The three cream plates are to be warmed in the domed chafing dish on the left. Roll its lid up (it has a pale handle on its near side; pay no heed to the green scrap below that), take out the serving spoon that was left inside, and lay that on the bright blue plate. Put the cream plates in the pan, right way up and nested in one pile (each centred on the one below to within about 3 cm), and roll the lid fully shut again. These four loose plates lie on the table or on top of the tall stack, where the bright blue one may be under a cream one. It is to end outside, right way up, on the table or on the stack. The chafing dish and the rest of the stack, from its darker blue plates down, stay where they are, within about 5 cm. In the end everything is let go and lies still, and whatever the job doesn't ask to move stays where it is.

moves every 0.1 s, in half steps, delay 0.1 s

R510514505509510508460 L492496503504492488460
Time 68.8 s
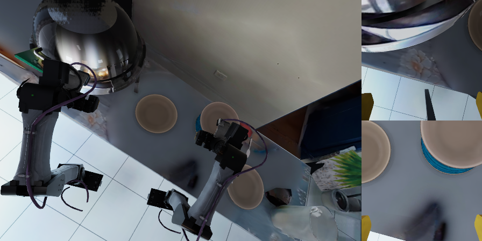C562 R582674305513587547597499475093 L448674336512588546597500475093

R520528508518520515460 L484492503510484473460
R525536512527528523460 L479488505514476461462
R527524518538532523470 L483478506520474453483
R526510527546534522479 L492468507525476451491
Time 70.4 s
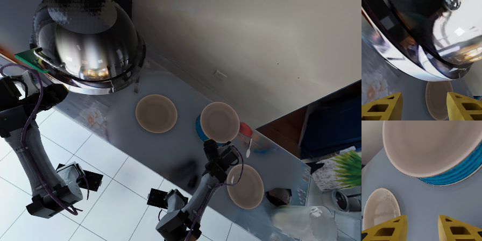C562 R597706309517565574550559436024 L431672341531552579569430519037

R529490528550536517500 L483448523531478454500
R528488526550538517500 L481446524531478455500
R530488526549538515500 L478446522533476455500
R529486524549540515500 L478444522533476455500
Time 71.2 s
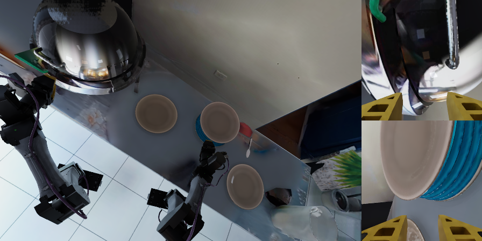C562 R600719313533546582507586449024 L423669349522522595520404518037

R526480514536532507500 L476448510526478476500
R526472514535530505500 L480448509524480479500
R522484514532528506500 L480454509523480480500
R518484509525522504500 L484460503519484487500
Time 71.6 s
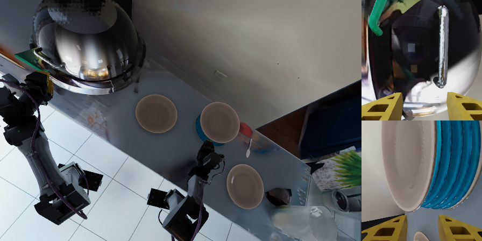C562 R602721315540541582496590457024 L419666351516515598506401514037

R518480509524520502500 L494464500517490494500
R517480507524520502500 L499468498513494500500
R515490507525520504500 L505470496511498502500
R513494506523522505500 L507472496510500505500
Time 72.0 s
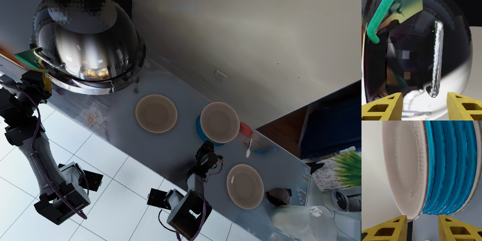C562 R603723315545537581488593464024 L417665352511511599499401512037

R513490506522520503500 L507472496511500507500
R512478504521516499500 L507476496511500507500
R513474502518512496500 L506482498508500504500
R511474502513508495500 L502494499
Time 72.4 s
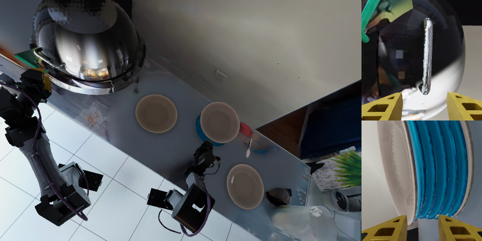C562 R604725316549535580482594470024 L418662351511507599501400507037

R508478504511506494500
R507482502507506496500 L498506501
R507484502507504496500 L498506501
R504488501505504496500 L498504501
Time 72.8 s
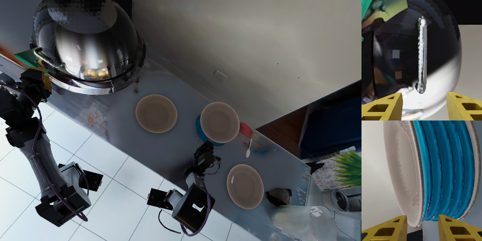C562 R604723316551532580483595473024 L418661351511506599501400506037

R503490501 L498504501
R500496500 L498504501
hold
L498504501
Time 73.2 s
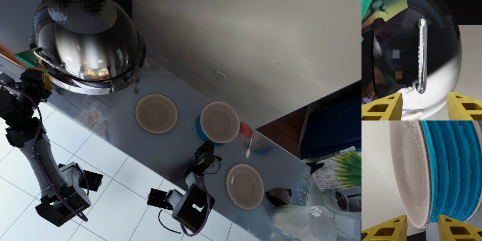C562 R605722316553530580484596475024 L418661351511506599501400506037

hold
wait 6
R504506505504498499492 L501504527
R508508510505498496492 L499506547498502501500
R511510513509498495495 L499502559
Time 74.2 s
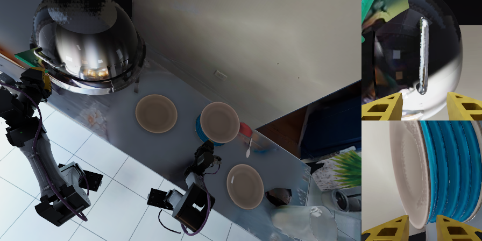C562 R605724317553530579483595475017 L418664354512508599500400508037

R508496512509498495500 L498486543
R508486512512498492500 L498460532511500509500
R508482512512498492500 L500444530516500509500
R508490510511498494500 L501446534516500509500
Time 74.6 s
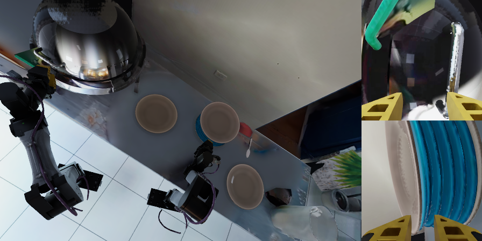C562 R606725318553527580485596477016 L418668360513512598498401512037

R507492508509498495500 L500454532513500508500
R505490509509498495500 L503458528511502507500
R505492509507498496500 L506464530508504506500
R504494507507498496500 L510472528508506504500
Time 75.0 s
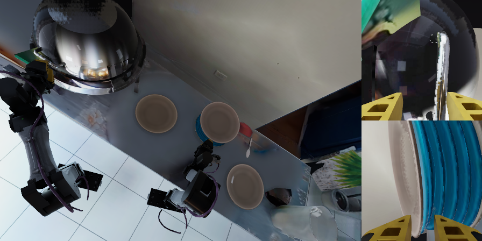C562 R607726319554525581486597479016 L416665363510509599500400509037

R506494506507498496500 L512478530506506504500
R506492506505498496500 L512478530506506504500
R504492505 L514478527505506502500
R504490505 L511480519505506502500
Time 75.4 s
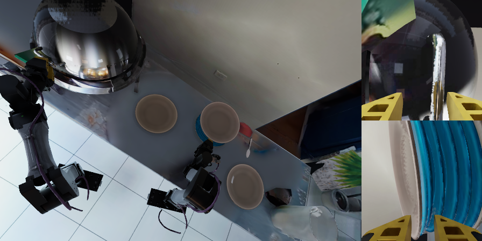C562 R607726319554523581487597480016 L417665365511509599500400509037

R503492503 L505478509
R503494503 L504478507
R501494504 L504478507
R501494504 L504478507
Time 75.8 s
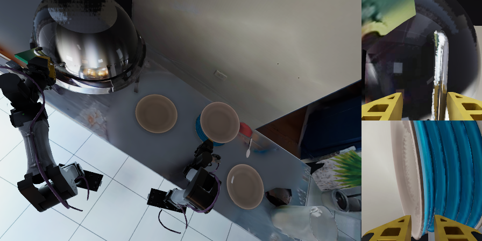C562 R607725320554523581488597481016 L417665367512509599500400509037

R501496504 L503480503
R501498504 L503486501
L502492499
R503496501 L502496499
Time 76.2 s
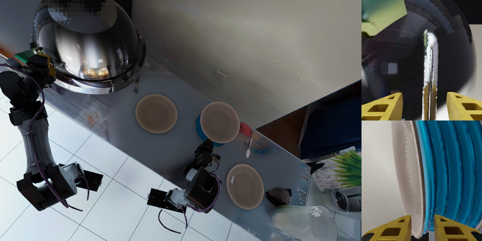C562 R607726320553522582488597481016 L417663367513507599501400507037

R503496501 L502496499
R503496501 L502496499
R501494502 L500496500
R501496502 L500496500
R501496502 L500496500
R501496502
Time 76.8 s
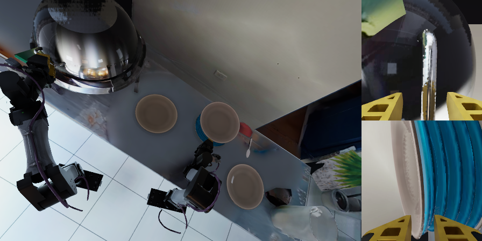C562 R607726320553522582488597481016 L417663367513507599501400507037

R501496502
R501496502
R501496502
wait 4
R503498501 L500500500500500500472
R503498503 L500500500500500500472
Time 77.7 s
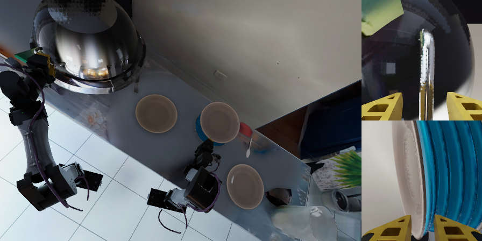C562 R607725320553522582488598482016 L418663367513507599501400507023

R504498505 L500500500500498500486
R504500505
R503504503 L504482507
R503506503 L510462516498496501500
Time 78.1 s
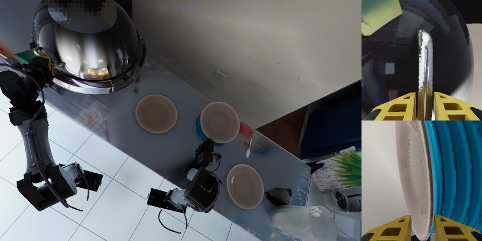C562 R608724321553520582489598483016 L418662367513506599502400506012

R501508504 L517438530496494501505
R503510503 L523418541498492501500
R501514502 L518432534502494499500
R500516500495502504500 L519438538504492499500
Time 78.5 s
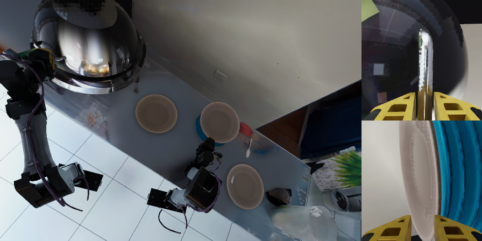C562 R608722322554519582490598484016 L420655371512510599504401510013

R499518498495500504500 L521436543504492499500
R499518498495500504500 L523436543506492498500
R501518497495502504500 L526434550506492498500
R500518500495500504500 L527438554503492497500
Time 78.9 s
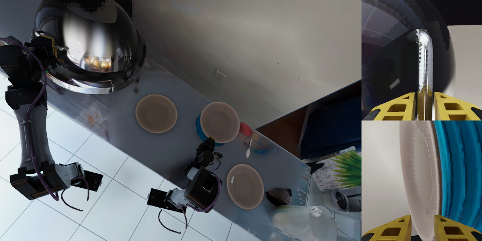C562 R608723322553519582490598484016 L423646377509511599505401511013

R500514500 L525442553503492497500
R501510497 L528444558503492497500
R499510498 L529450560501490497500
R499510498 L527454559502490499500
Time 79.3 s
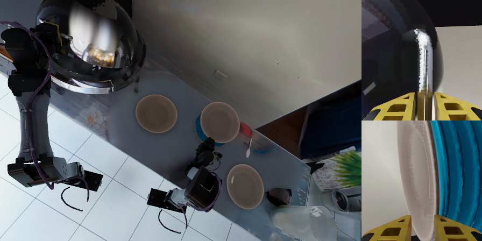C562 R609723322553519582490598483016 L428637386507512599505401512013

R497510499 L528458562502490499500
R497510499 L529462566502488499500
R497510499 L524470557501490497500
R499510498 L523476555501488497500
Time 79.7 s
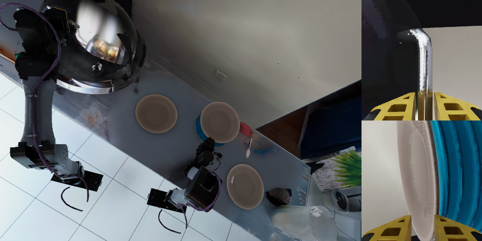C562 R609723322553520582490598483016 L434631396506512599506401511013

R499510498 L519482550501488497500
R499508498 L521482550501490497500
R497508499 L520486546503490497500
R497506499 L513492538503490497500
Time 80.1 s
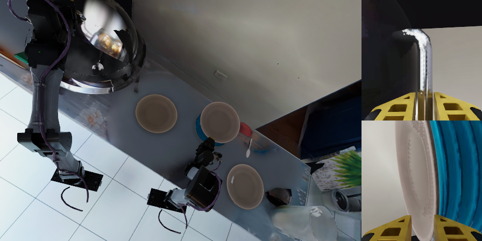C562 R609723322553520582490598483016 L438628403504512599506401512012

R499508498 L510494530505490496500
R499508498 L507496527504492494500
R499506498 L506496523504492494500
R500504500 L505496521504494494500
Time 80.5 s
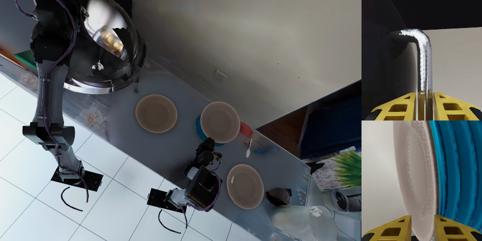C562 R608724322553520582489598483016 L440627407502511599506401511012

R500502500 L505498520504494494500
R501490502 L505498521506494494500
R501476504509500495500 L506498523508494493500
R501474504511500494500 L503498520508494493500
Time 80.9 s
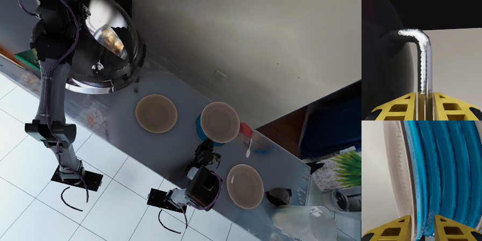C562 R608728321553526581486597478016 L441627409501509600505401509011

R503474503509500495500 L502498518506494494500
R503476503509500495500 L501498515506496494500
R503478503509500495500 L500500513504496494500
R501480504507500496500 L500500513505496496500
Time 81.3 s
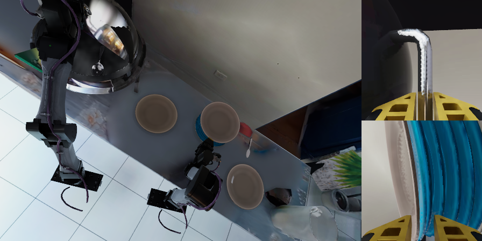C562 R608726322553524581487597480016 L442627410501509600504400509011

R501486502506500498500 L500500513505496496500
R500492500 L499500511505496496500
R500494500 L499500509
L496502506
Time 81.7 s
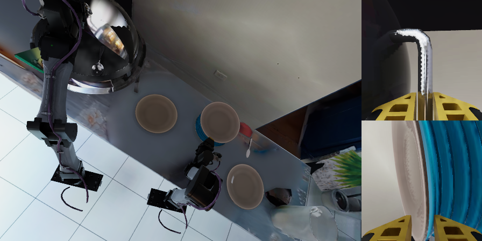C562 R608725322553522582488598482016 L442626411500507600502400507011

L494502502
L494502500
L494502500
L494502500
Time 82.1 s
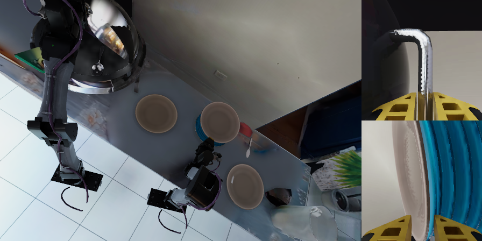C562 R608725322553522582488598482016 L443626411500506600502400506011

L494502500
L494502500
R500504500 L494502500
R500504500 L494502500
R500502500 L490498491498498501520
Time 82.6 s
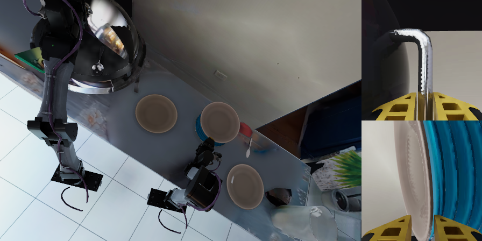C562 R608724322553521582488598483016 L443626411500506600502400506011

R500500500 L487492481497498503520
R500498500 L490496453492500507512
L490502423485502512500
R501502502 L493498394482502515500
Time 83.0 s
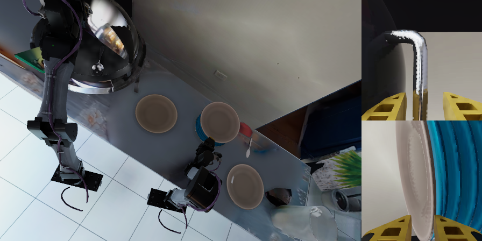C562 R608723322553520582489598483016 L442626411500505600500400505030

R501504502 L495488398486502513500
R503504501 L498496401484508529500
R503500503 L498518408478514541500
R504498505 L500544415470518555500
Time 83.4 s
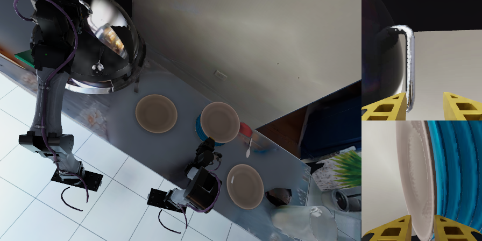C562 R608723322553521582488598483016 L442622399500505600505400505030

R504498505 L499552416468522560500
R504498507 L500552415468524562500
R504500507 L502552415468526562500
R504500507 L502554419471526563500
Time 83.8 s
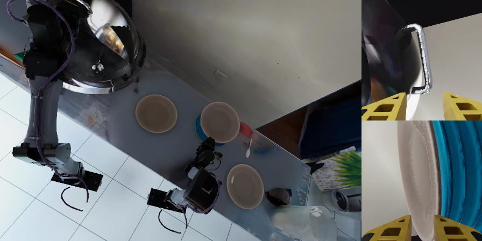C562 R609722323553520582489598483016 L441626390504515599532406513030

R504498507 L500558422471528563500
R504498507 L496564427469528564500
R505498509 L495566430468528562500
R504500507 L494568434470528561500
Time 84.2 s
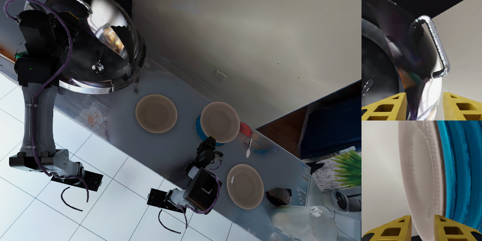C562 R609722323553520582489598483016 L439631384507524597556419516030

R503502503 L492572435470530561500
R503504501 L491570436470530561500
R503504501 L489570438470530561500
L490570440471530558500
